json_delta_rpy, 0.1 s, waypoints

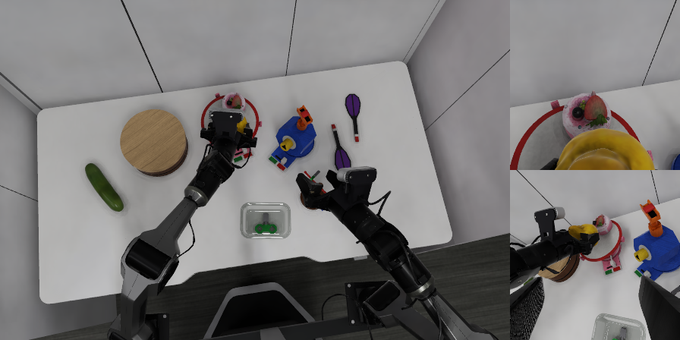R 280 -160 358, 77 39 -51, 11 -86 -50, 74. L 498 3 171, 71 -24 -66, -32 -95 1, 64. Camera 65 2 1257, 27 -3 -96, -13 -99 0

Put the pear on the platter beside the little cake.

{"right": {"position": {"x": 0.2, "y": 0.1, "z": 0.3}, "rotation": {"roll": -0.2, "pitch": 0.0, "yaw": -0.1}, "grip": 0.76}, "left": {"position": {"x": 15.5, "y": -20.5, "z": -1.8}, "rotation": {"roll": 0.2, "pitch": -0.6, "yaw": 1.6}, "grip": 0.54}}
